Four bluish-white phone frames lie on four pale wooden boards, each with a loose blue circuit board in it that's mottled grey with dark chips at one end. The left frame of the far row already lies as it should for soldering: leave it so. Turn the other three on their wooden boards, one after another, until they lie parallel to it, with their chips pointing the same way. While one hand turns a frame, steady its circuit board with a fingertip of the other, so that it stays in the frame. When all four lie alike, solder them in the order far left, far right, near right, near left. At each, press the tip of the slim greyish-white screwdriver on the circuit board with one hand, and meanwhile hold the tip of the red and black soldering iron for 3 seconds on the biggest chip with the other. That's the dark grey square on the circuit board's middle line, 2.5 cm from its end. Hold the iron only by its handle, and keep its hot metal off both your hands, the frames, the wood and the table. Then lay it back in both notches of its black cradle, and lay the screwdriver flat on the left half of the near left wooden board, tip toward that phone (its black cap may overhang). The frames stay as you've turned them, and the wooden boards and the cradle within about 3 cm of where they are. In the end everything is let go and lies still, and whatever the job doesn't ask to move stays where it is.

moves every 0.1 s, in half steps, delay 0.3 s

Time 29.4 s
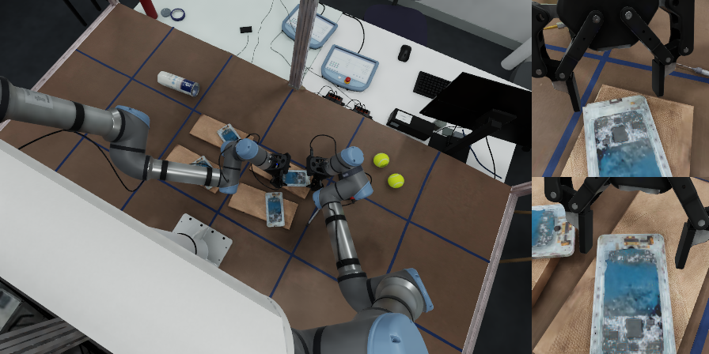C574 R550807334458591500501500600087 L530805336558581488479500402087

R492520502 L519500506501500502460
R492518502 L518502504500500500460
R494516501 L516504505500500500460
R494516501 L514504504500500500460
R496512500 L511504503500500500468
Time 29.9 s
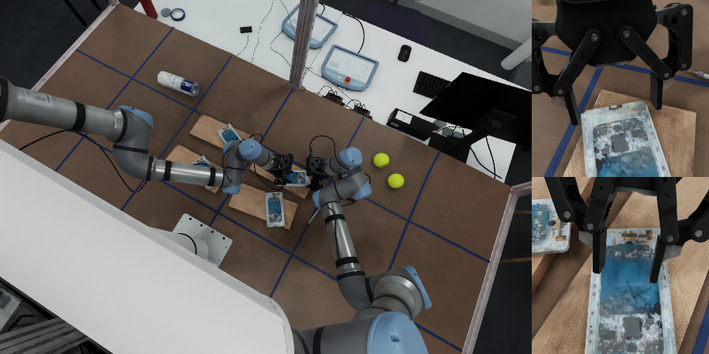C574 R550810335458591501501500600087 L532806335557581487479500402046

R496508500 L509504504500500500483
R496506500 L508504502500500500492
R496504500 L508506502500500500494
R496502502 L506506503
L506506503
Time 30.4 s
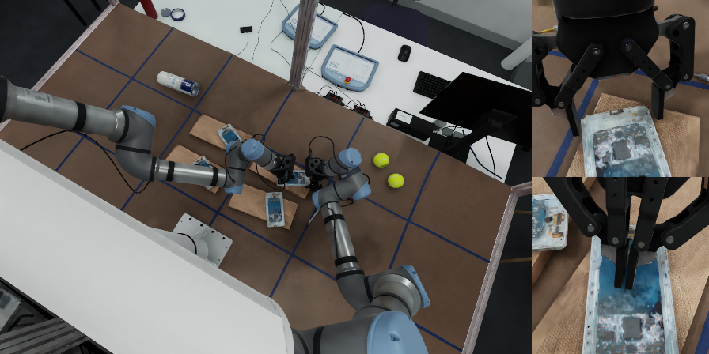C574 R550812335458591501501500600087 L534806335557581487479499402004

L505506502
L505504502
R500500500500500500482 L503504501
R500500500500502500482 L501504502
R502500499500502500482 L498504501
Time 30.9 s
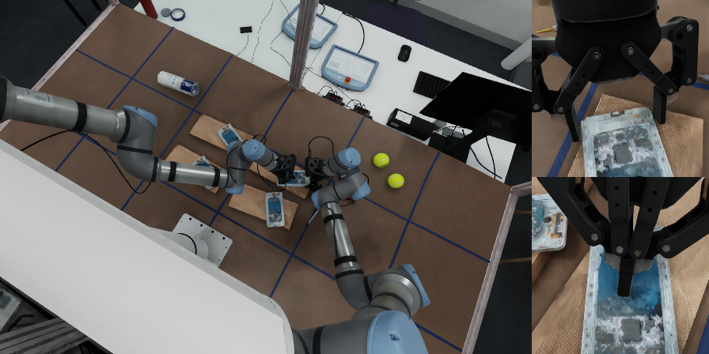C574 R549813335458591501501500600087 L535807335557581487479499402000

L498506501
R502500499500500500490 L496506502
R501500497500500500490 L496506500
R501500497500500500490 L496506500
L496506500
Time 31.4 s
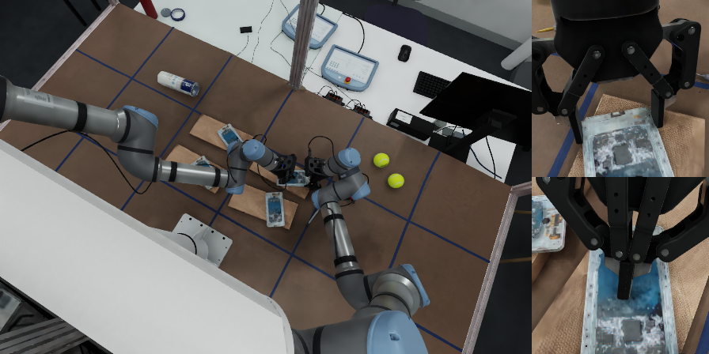C574 R549813335458591501502500600080 L536808335557581487479500402000

L496506500
L496506500
L494506501
L495506503
L496506502
L496504502
L498504501
L498504501
L498504501
L498504501
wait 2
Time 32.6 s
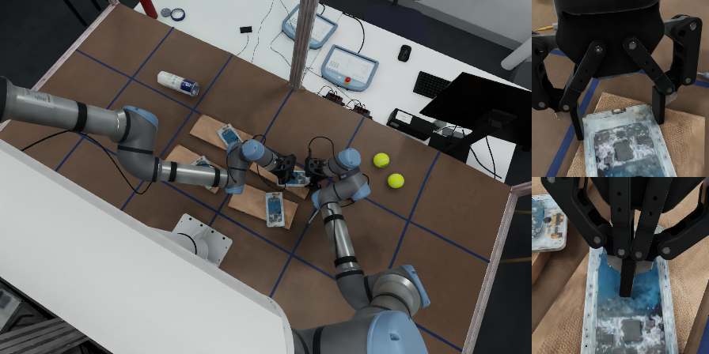C574 R549813335458591501502500600080 L535808335558581487479500402000

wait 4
R499500498500504500490
R500500496500508500490
R499500494500514500490
R499500489500520500490
R499500487500524500490
R499500485500528500490
R499500482500528500490
R499500482500530500490
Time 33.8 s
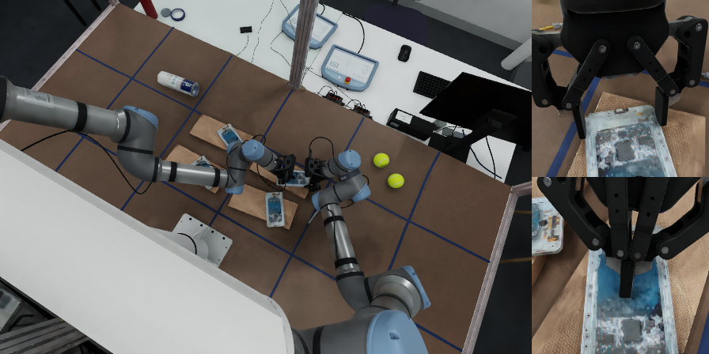C574 R549813334458591502506500600080 L535808335558581487479500402000

R498500480500530500490
R498500480500530500490
R498500480500530500490
R498502480500532500490
R497502481500532500490
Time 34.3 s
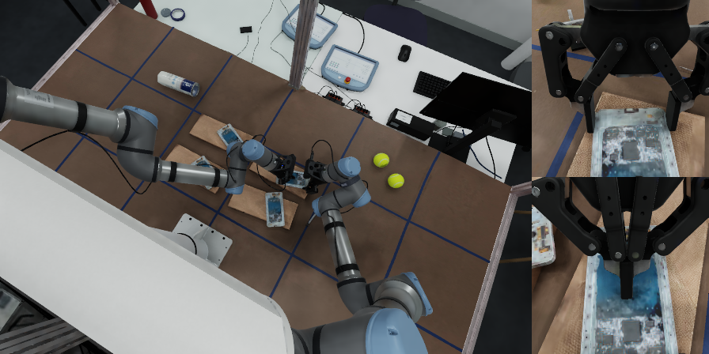C574 R548813332459591509521500598080 L535808335558581487479500402000

R498502483500532500490
R498502483500530500490
R496500484500530500490
R495500482500530500490
R495500482500530500490
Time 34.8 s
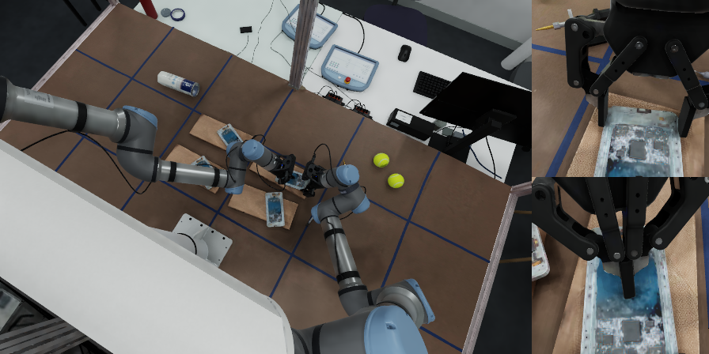C574 R548813330461591516537500593080 L535808335558581487479500402000

R495500482500530500490
R495502482500532500490
R493502483500532500490
R493502483500532500490
R493502483500530500490
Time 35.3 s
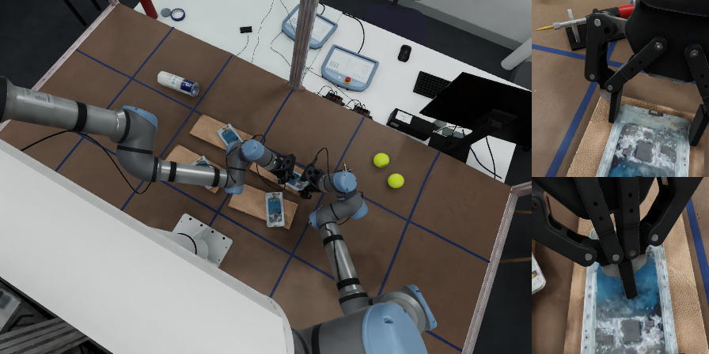C574 R546813327464591522551500586080 L535808335558581487479500402000

R493502483500530500490
R491502484500530500490
R492502486500530500490
R492502486500532500490
R492502486500532500490
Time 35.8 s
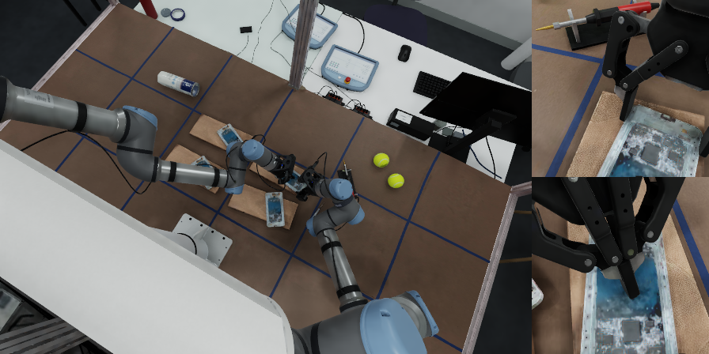C574 R545813325467591527564500577080 L535808335558581487479500402000

R492502486500530500490
R493502488500524500490
R494502489497522499490
R494502489497520499490
R497502490497518499490
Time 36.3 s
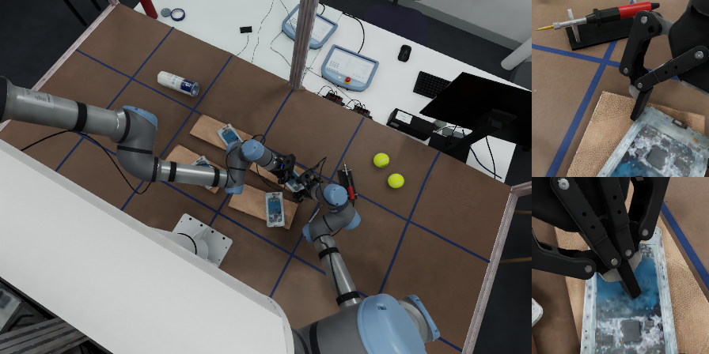C574 R543813324472590532574500567080 L535808335558581487479500402000

R498502492500514500490
R499502494500510500490
R502502495500506500490
R502502495500504500514
R503502496500502500507
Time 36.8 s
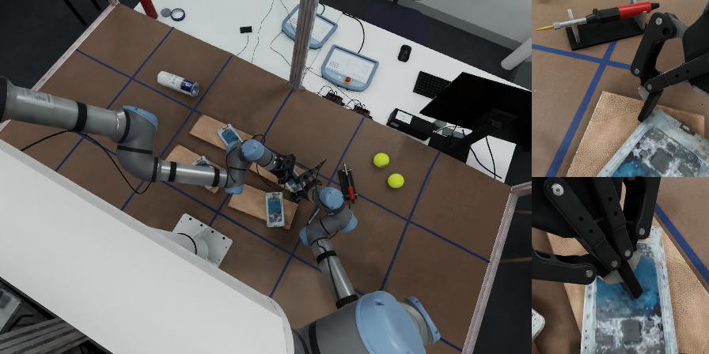C574 R542813323475591534581500559080 L535808335558581487479500402000

R504502495499502498507
R503502496499500498507
R504502498499500498506
hold
hold
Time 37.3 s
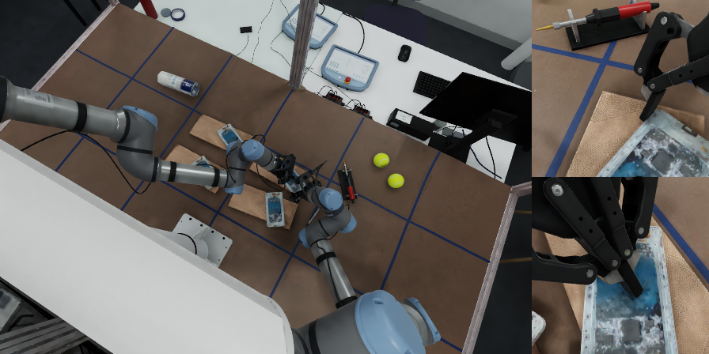C574 R542813322476590535583500556084 L535808335558581487479500402000

hold
hold
hold
hold
hold
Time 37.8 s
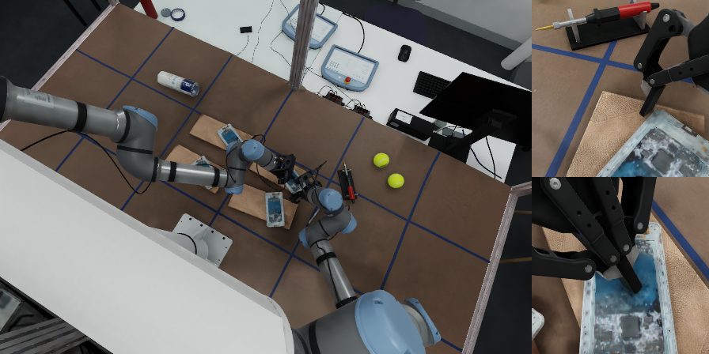C574 R542813322477591535583500556087 L535808335558581487479500402000

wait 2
R502488499
R502476499
R502472499
R502476499
R502484499
R502490499
R503494501
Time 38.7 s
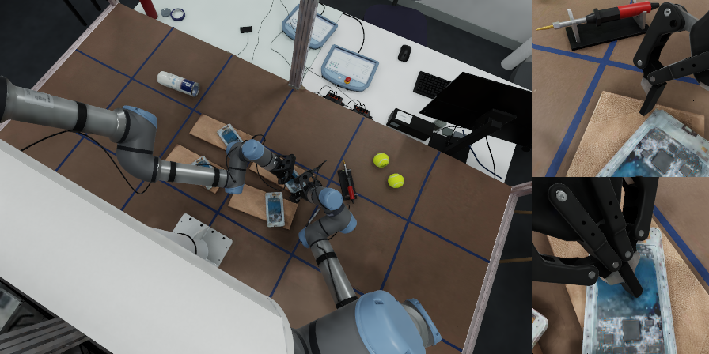C574 R542811322476591535582500557087 L535808335558581487479500402000

R503496501
hold
hold
hold
hold
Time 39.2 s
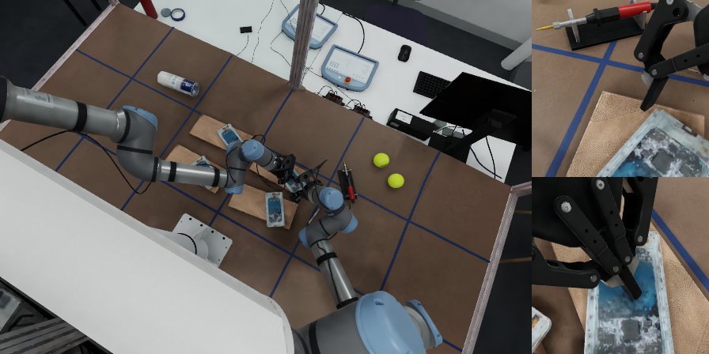C574 R542809322476591535583500556087 L535808335558581487479500402000

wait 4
R500490500 L502498499
R500478500 L502492499
R500466500 L502486499
R500456500 L502478499
R499452498 L502470499
R499450498 L503464501
R500448500 L504460503
R500448500 L505460504
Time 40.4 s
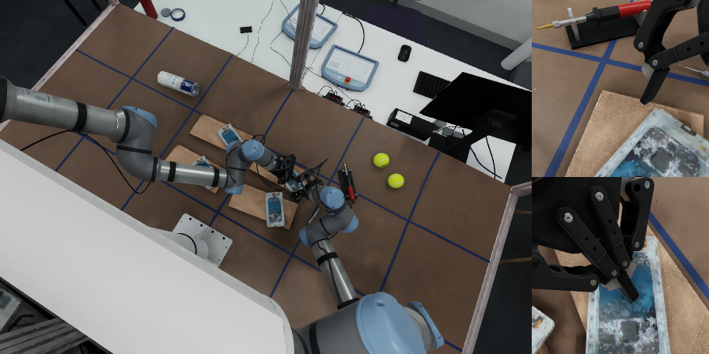C574 R542806322476591535583500556087 L534808335557581487479499402000

R500448500 L505458504
R500448500 L505460504
R500460500 L505468504
R500472500 L504476503
R500482500 L504484503
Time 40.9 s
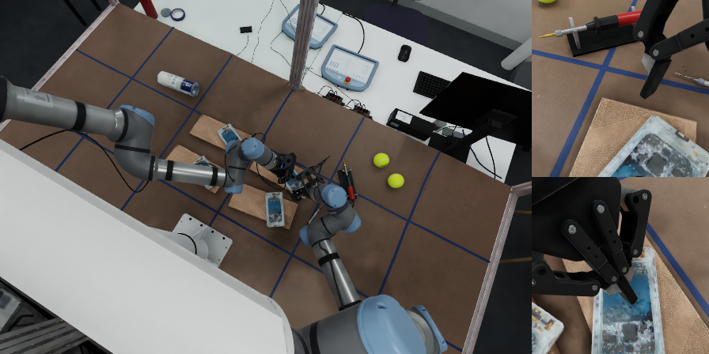C574 R542799322476591535583500556087 L534804335557581487479499402000

R500490500 L504488503
R500494500 L504490503
L505492504
L504492503
L502494504
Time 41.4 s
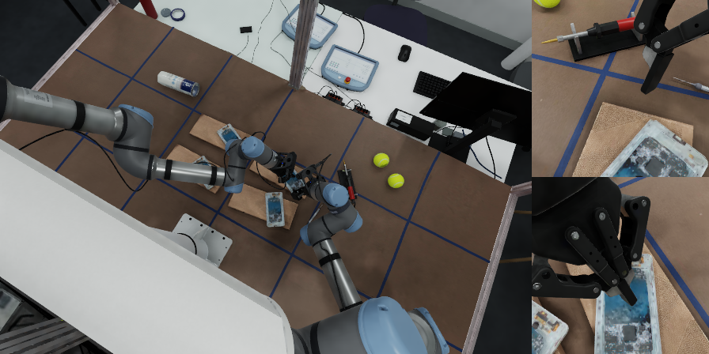C574 R542794322476591535583500556087 L535801335557581487479499402000

L503496501
hold
hold
hold
hold
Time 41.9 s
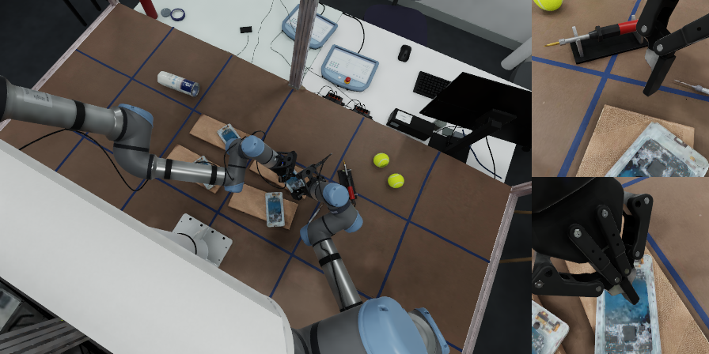C574 R542794322476591535583500556087 L535800335557581487479499402000

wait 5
R492504493500502500500
R479516478497510499500
R455532452496520497500
R432544421494534497500
R412552393494544497500
R397550370495552496500
R391538355498558496500
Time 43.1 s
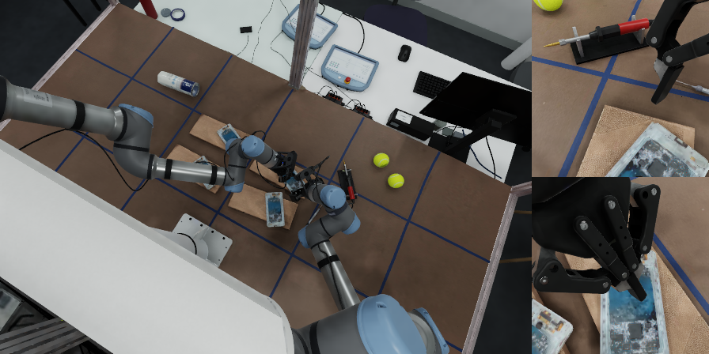C574 R540797320478591535585500553087 L535800335557581487479500402000

R393522347502560499500
R400504352504558500500
R414488365508552502500
R429478386508544502500
R449476416508532502500
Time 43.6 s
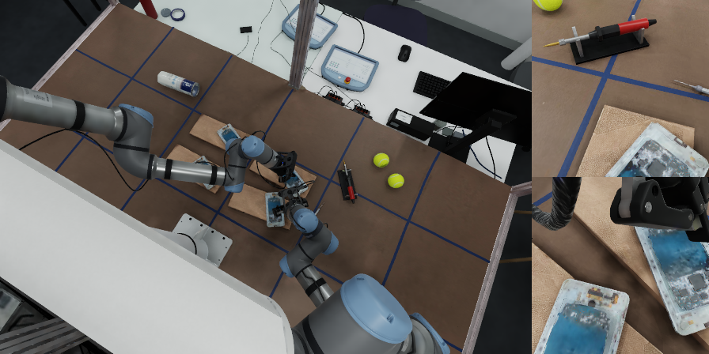C574 R526804303488592536595499532087 L535800335557581487479500402000

R467480445505520502500
R483486468504512503500
R491490484501506502500
R496494493
R499496498
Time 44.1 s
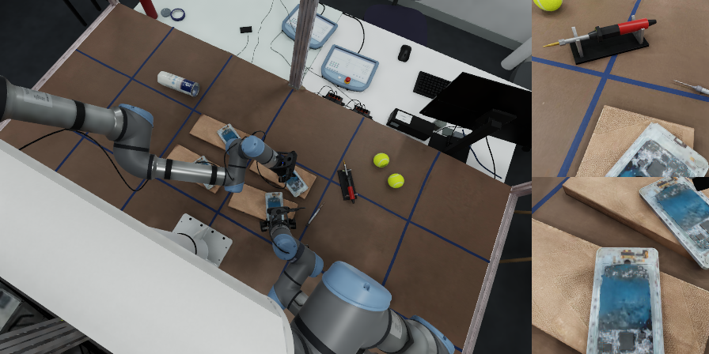C574 R515802285497591542600500508087 L535800335557581487479500402000

hold
L496502497503502501500
L492506489504510503500
L484510475506524506500
L472518458507538508500
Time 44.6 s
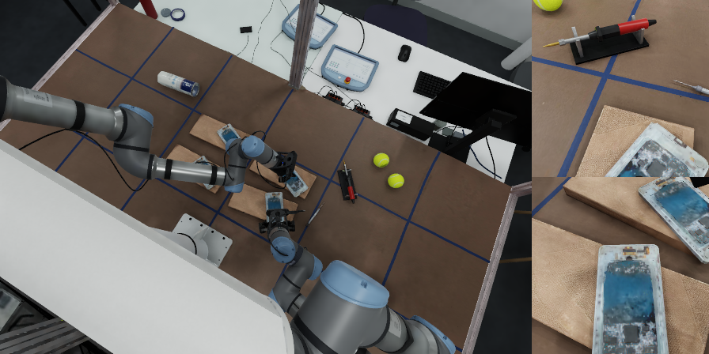C574 R514801284497591542600500506087 L535800335557581487479499402000

L463522441507554512500
L452524426507568512500
L443524413507578512500
L437520402503586510500
L433512395501592506500
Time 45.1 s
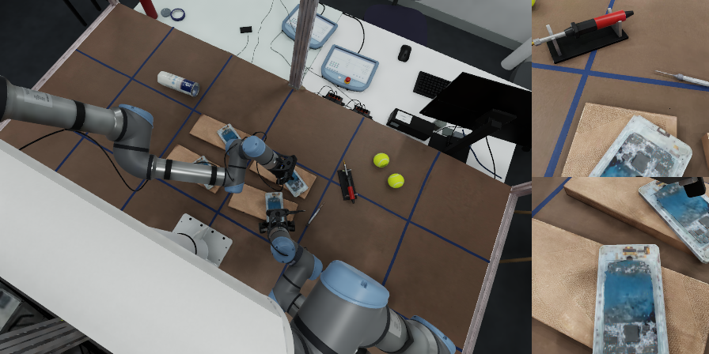C574 R514801284497591542600500506087 L532801331553583482465501406000

L431506394496594502500
L432498396493592499500
L434492401489588497500
L438486408487580493500
L445482421486570492500
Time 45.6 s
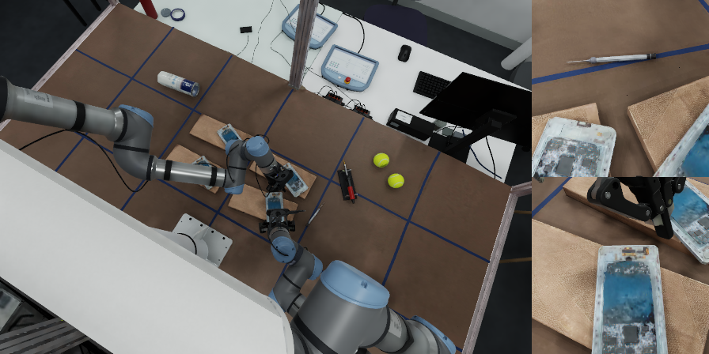C574 R514801284497591542600500506087 L524805319538586466432500427000

L455482435486556492500
L467484452490542494500
L480488468493526495500
L489492481496516497500
L496494489497508499500
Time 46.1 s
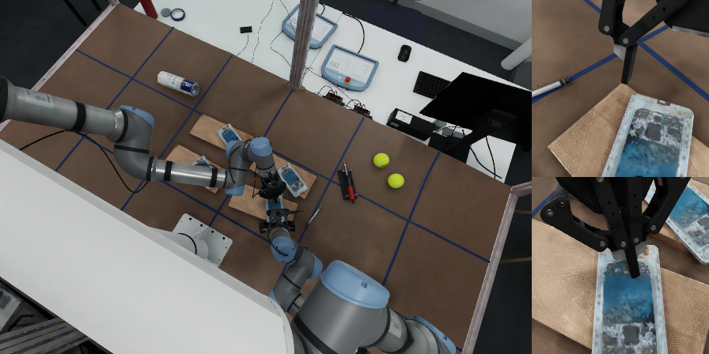C574 R514801284497591542600500506087 L514803305521583448408499461000

L499496494
L500496496
L501498497
hold
hold
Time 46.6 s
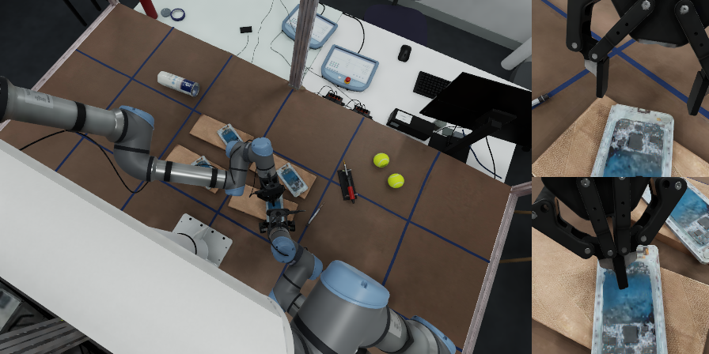C574 R514801284497591542600500506087 L512802301516581444404500471000

hold
R500512500 L503504496
R500522500 L503508494
R500532500 L506510490
R500536500 L507512487
R499536503 L507512487
R499534503 L505512488
R499532503 L506512490
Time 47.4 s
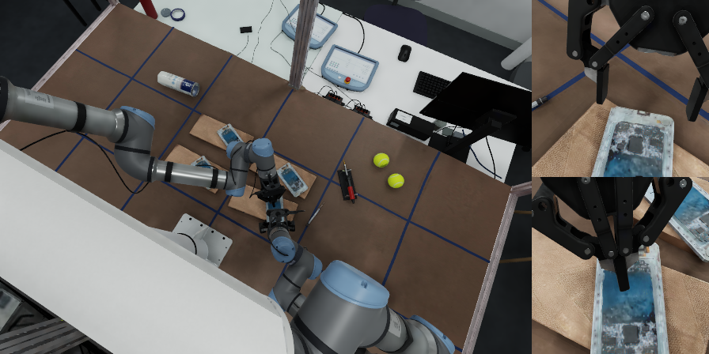C574 R514803284497591542600500506087 L512803301516581443404499472000

R501530502 L504510491
R501526502 L504510491
R501524502 L504508491
R500520500 L503508494
R500518500 L502508492
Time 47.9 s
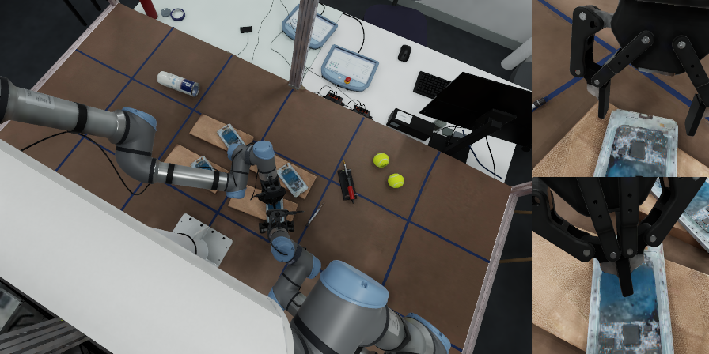C574 R514808284497591542600500506087 L513804299516581443404499472000

R500516500 L504508491
R500514500 L504508491
R500510500 L504506491
R500508500 L503506494
R500504500 L503506494
